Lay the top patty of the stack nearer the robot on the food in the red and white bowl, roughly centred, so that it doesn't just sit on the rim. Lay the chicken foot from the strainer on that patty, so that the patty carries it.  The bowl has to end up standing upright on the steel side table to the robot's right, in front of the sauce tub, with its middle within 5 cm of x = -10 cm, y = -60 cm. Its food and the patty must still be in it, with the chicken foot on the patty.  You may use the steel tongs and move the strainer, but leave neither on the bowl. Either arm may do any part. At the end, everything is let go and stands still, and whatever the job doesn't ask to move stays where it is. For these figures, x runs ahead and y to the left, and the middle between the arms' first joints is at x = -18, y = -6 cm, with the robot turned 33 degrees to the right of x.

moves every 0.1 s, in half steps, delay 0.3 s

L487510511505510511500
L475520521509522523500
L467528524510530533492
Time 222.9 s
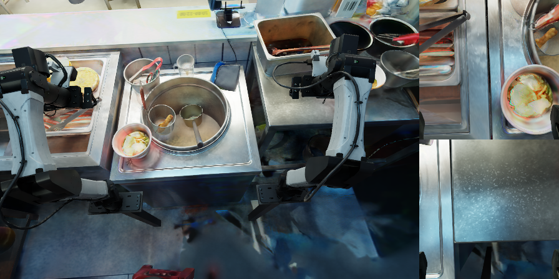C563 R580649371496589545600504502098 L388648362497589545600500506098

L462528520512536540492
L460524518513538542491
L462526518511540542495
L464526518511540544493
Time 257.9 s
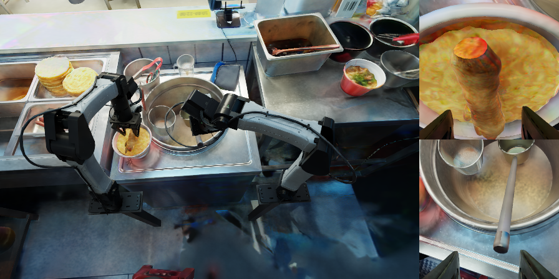C563 R486668350468586541593520530046 L416695357498597476599499490053

R451500505 L480452502524498501500
R447506506 L460454500522496502500
R439504507502500504500 L443460502520496502500
R453502507 L452472501514498504500
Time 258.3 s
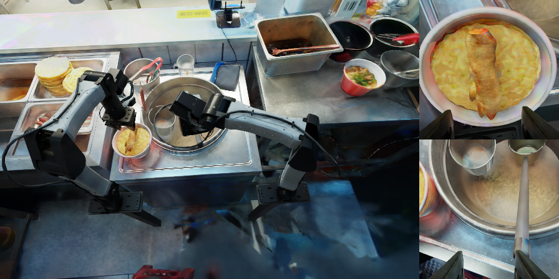C563 R478669350467586540593520532041 L415683357501600496600498491053

R451506505502500502495 L452470499516502504500
R443504506502500502495 L448468500516502502500
R431508506502500502494 L434462501518500502500
R429520506 L434456501520502500500
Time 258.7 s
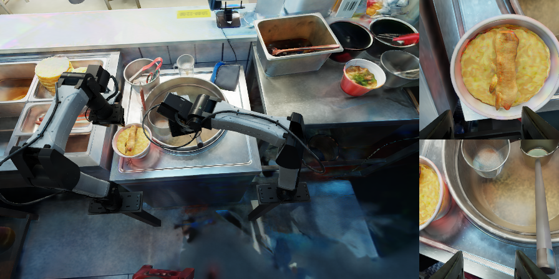C563 R469670350466585540592521533040 L408676357501600508600499496053

R432526511500500500500 L436456499522504500500
R434530513 L438456499522504500500
R440536517 L464472502514508500500
R442542518 L489488505506512499500
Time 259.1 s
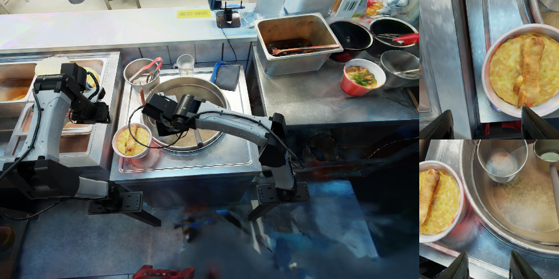C563 R457672351464585540591523534033 L396669356499598520600501503053

R450546517 L505502507500512496500
R460544516 L505504507498508496500
R468536515 L505504507498506498500
R481522510 L503504506498506498500
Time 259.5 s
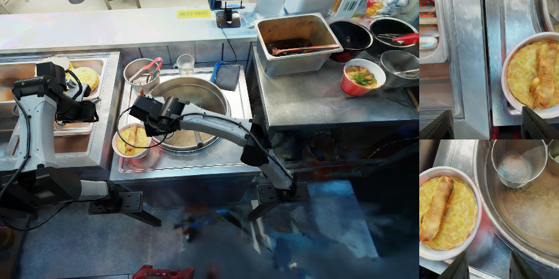C563 R446677353464584540591523534033 L389664356498596527600502503053

R485518508 L503506506
R485518510500500500500 L504506504
R485522510 L502506504
R487526509
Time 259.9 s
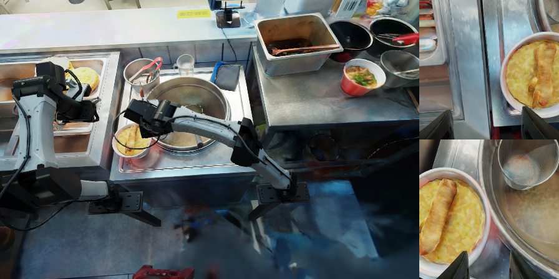C563 R441683355464585539591523534033 L390664356499596528600501501053

R489524511
R489520511
R489520511
R491518509
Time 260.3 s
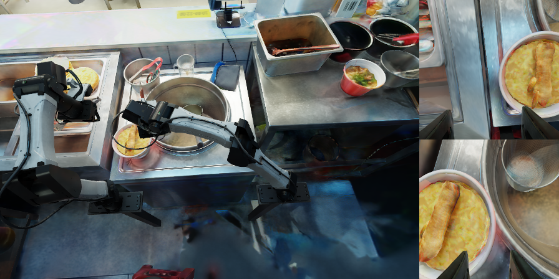C563 R438685356464584540591523534033 L390664356500596527600500500053

R497516508
R501512506
R501510506
R501508506
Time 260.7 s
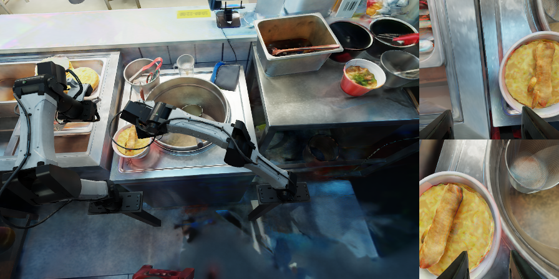C563 R436686357463584540591523534033 L390664356500596527600500500053

R501510506
R501508506
R501508506
R502504504
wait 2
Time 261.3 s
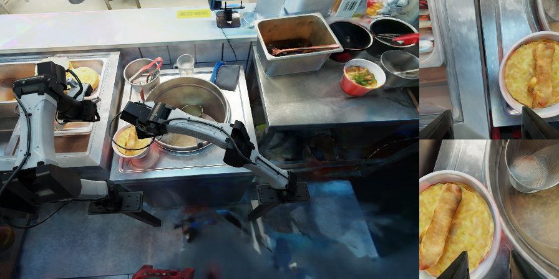C563 R436687357464584539591523534033 L390664356500596527600500500053

hold
R497522506
R493544511
R501546508
R507550509497500494500
R505548513
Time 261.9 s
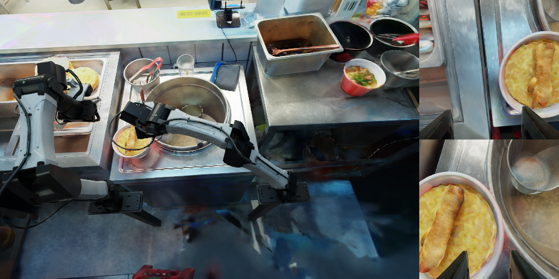C563 R435688357462584540591524535033 L390664357500596527600500500053

R504552515
R509548509497500492500
R507544507497500492500
R505542507499500494500
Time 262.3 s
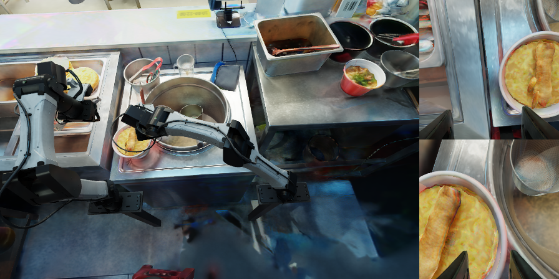C563 R433694358462583540590525535033 L390664357500596527600500500053

R505538509
R505536509
R509540509497500494500
R509542509497500494500
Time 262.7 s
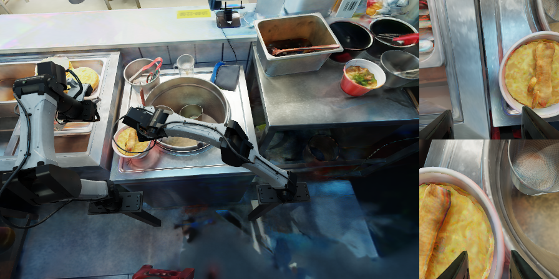C563 R433698359463584540591524535033 L390664357500596527600500500053

R507542507497500494500
R509536505497500494500
R510530503
R510524503
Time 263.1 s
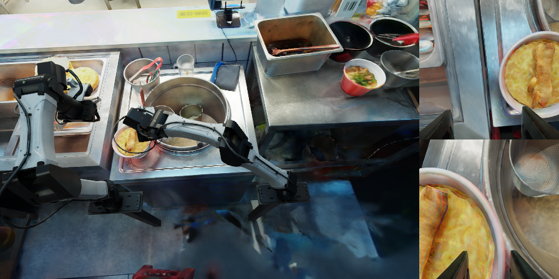C563 R432700360463584540591524535033 L390664357500596527600500500053

R508522503
R510522503
R510522503
R508520503
R504510500
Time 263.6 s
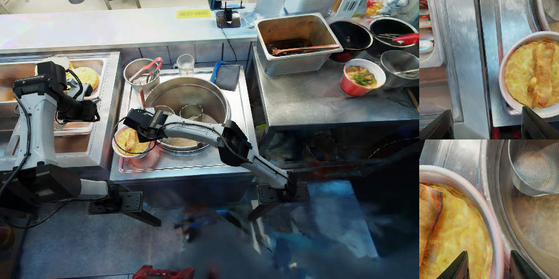C563 R432702360463584540591523535033 L390664357500596527600500500053

R502506500
R502504498
hold
hold
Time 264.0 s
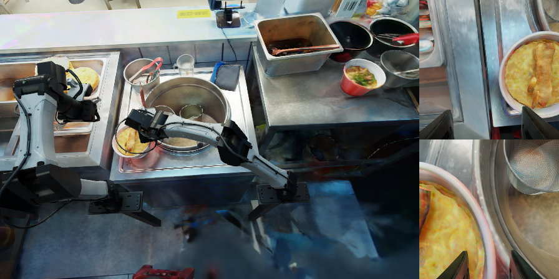C563 R433704361465585539591522535033 L390664357500596527600500500053

hold
hold
hold
hold
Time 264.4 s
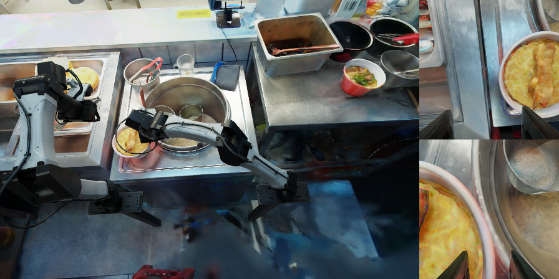C563 R433704361465585539591522535033 L390664357500596527600500500053

hold
R500496500
R498496500
R498496500
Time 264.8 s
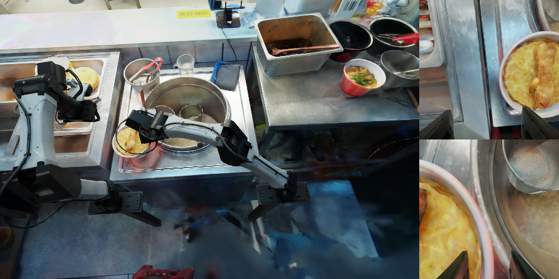C563 R434705361465585539591522535033 L390664357500596527600500500053

R498494500502500502468
R498494500502500502468
R500496500502500500489
R506500499
R506500499
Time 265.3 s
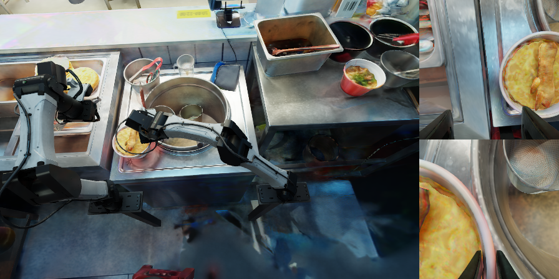C563 R433705361464585539591523535008 L390664357500596527600500500053

R504498498
R508476499
R510452501
R516414502
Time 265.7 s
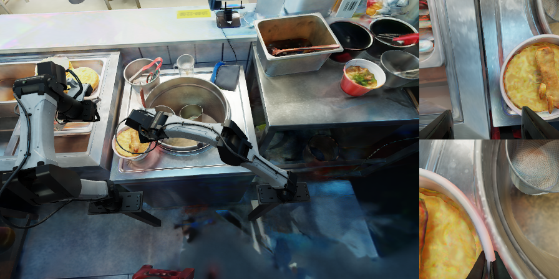C563 R433704361463585539591523534004 L390664357500596527600500500053

R511378505504498504497
R495390509507500513497
R475412525511504523497
R471438527509508523497
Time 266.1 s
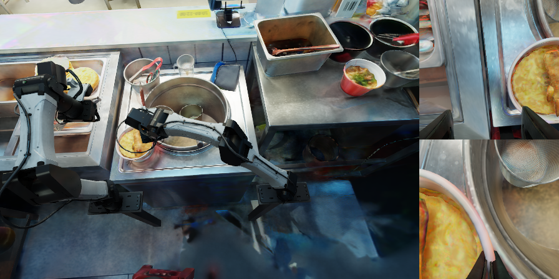C563 R438701358471589535592517535004 L390664357500596527600500500053

R473444521507506523497
R473444521507506523497
R476446519507506523497
R486452515504506517497
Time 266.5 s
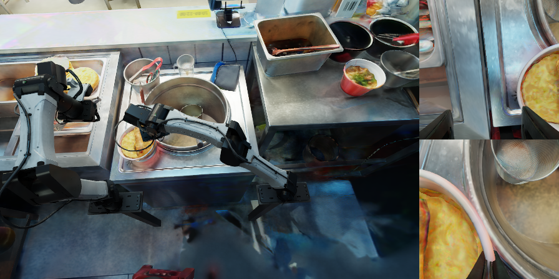C563 R439696358472589535592514537004 L390664357500596527600500500053

R487454509502506516497
R489460505503504512497
R494476499501502508497
R496482498
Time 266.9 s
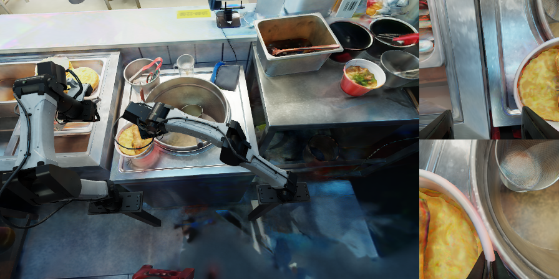C563 R437693360468587538591518536004 L390664357500596527600500500053

R498486498
R502488496
R502488496
R502488496
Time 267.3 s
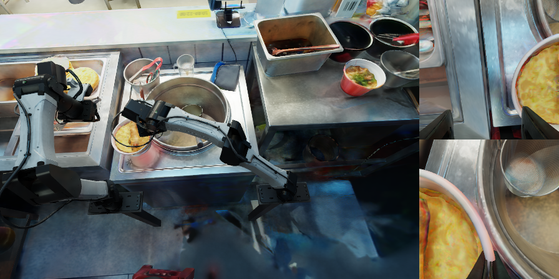C563 R436691361466585539591521535004 L390664357500596527600500500053

R502492496
R502496496
R500504496
R500508496
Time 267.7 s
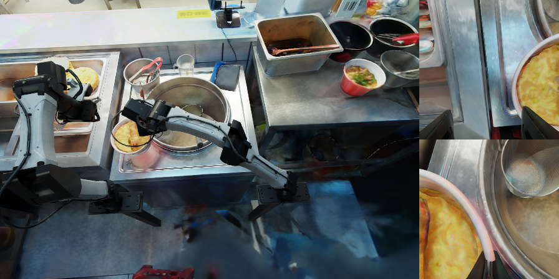C563 R436689361465585539591522535004 L390664357500596527600500500053

R500508498
R500506498
R500504500
R500504500
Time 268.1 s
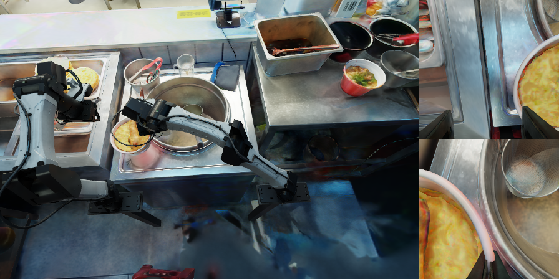C563 R436689361464585539591522535004 L390664357500596527600500500053

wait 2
R524490503500506500497
R550478506498512500497
R572462508500516500497
R577442517502520504497
R578434523505522507497
R580442525504524504497
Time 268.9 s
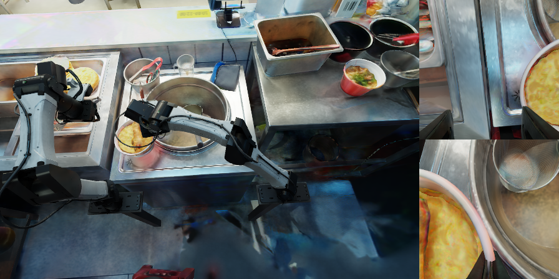C563 R441690359468587538592520533004 L390664357500596527600500500053

R580456523504522502497
R580464521502522500497
R582468519502522498497
R582466519502522498497
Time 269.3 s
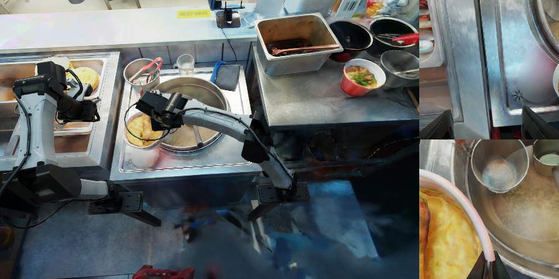C563 R453680361469585542594522525004 L390664357500596527600500500053

R585466518502524498497
R584466520502524498497
R584470520502524498497
R584474520502524496497
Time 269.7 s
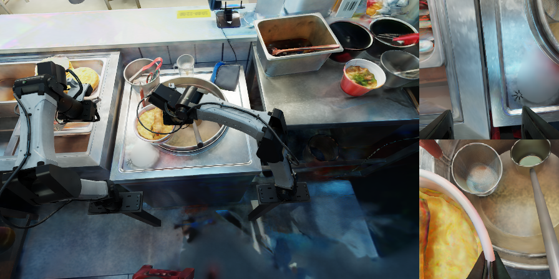C563 R466673363473585544596523516004 L390664357500596527600500500053

R586478520502524496497
R586482520502524496497
R588484520502524496497
R588486520503524494497
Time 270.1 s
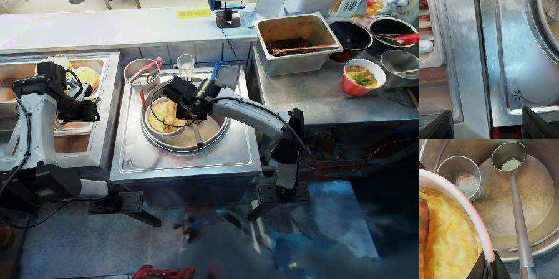C563 R479666364477585547597523506004 L390664357500596527600500500053

R588490520501524494497
R588492520501524494497
R588496520501524494497
R589498518501522494497
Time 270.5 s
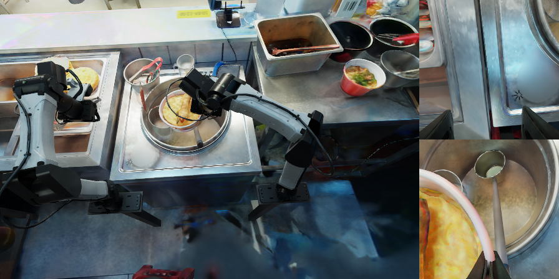C563 R493662366482585550597524495004 L390664357500596527600500500053

R589500518501522494497
R591504518501524494497
R589506518501524492497
R589510516499524492497
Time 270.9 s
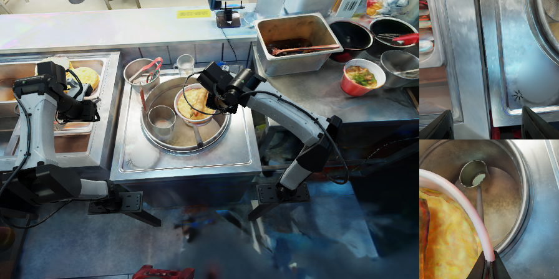C563 R507658368487585552596525484004 L390664357500596527600500500053

R589512518499522492497
R589514518497522492497
R589514516497520492497
R587516514497518492497
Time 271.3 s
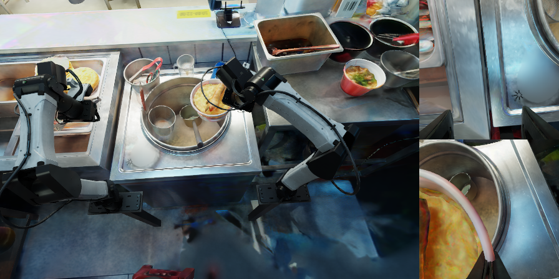C563 R521657370492584554593526473004 L390664357500596527600500500053

R585520514495518491497
R581520513495516491497
R579522513493516493497
R579522513493514493497
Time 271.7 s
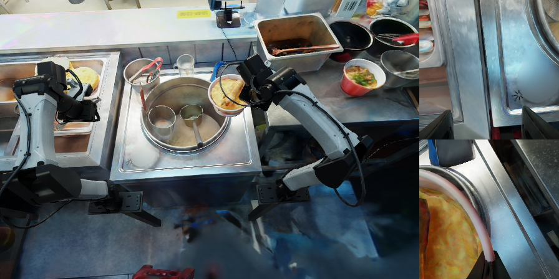C563 R537656372500583555588526461004 L390664357500596527600500500053

R579520515493514493497
R579520517492514495497
R577520517492512495497
R577522517492512495497
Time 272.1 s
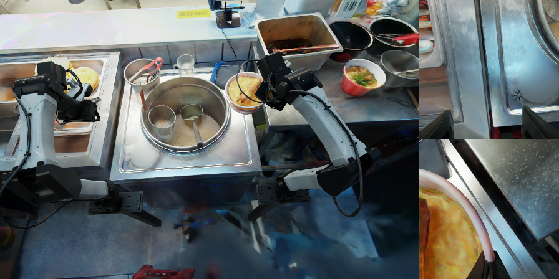C563 R552656373508583555583525450004 L390664357500596527600500500053

R575522516492512497497
R575522516492512497497
R577524517492512499497
R575524516492510499497
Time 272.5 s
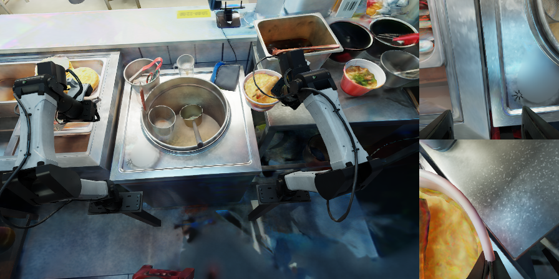C563 R566657374515583553576525440004 L390664357500596527600500500053

R575530516490508499497
R573536516490508499497
R567548516490504501497
R557554516488502503497
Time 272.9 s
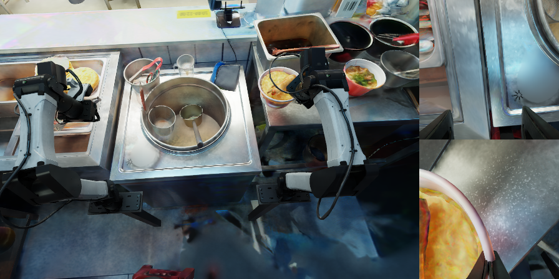C563 R581657376522583552569525432004 L390664357500596527600500500053

R541554515488498503497
R526556517487494505497
R516560516487494505497
R513560513487494505497
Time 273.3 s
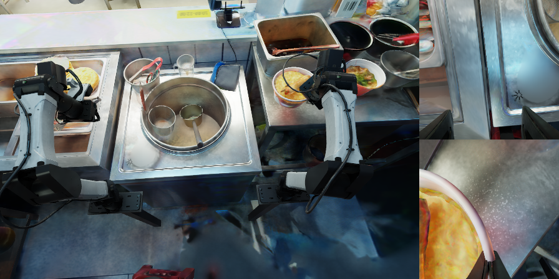C563 R593659376527582551563524426004 L390664357500596527600500500053

R511554513487496505497
R509546513489496505497
R505544513489496505497
R501548512489496505497
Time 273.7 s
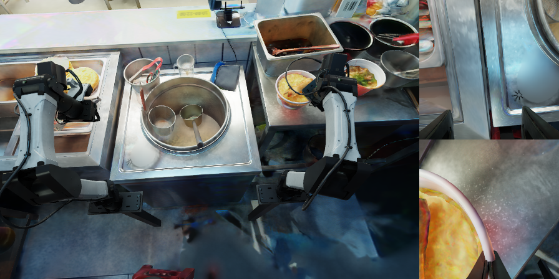C563 R597664377528582550563524426004 L390664357500596527600500500053

R499550510489496505497
R499548510489496505497
R497540508491496505497
R497532510491496505497
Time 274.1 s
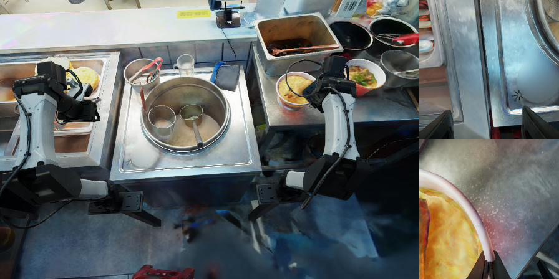C563 R598666377528582550563523426004 L390664357500596527600500500053

R499528510491496505497
R499524510493496505497
R499524510493496505497
R499524510493496505497
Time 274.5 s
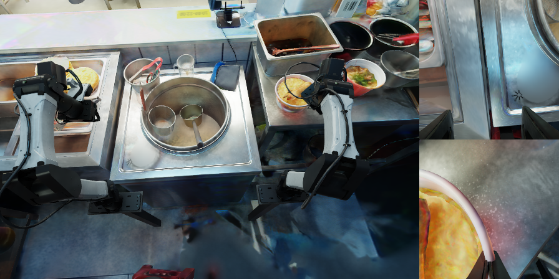C563 R598669377528583549563523426004 L390664357500596527600500500053

R497524508491496505497
R497522506492498503497
R500514502
R500504500
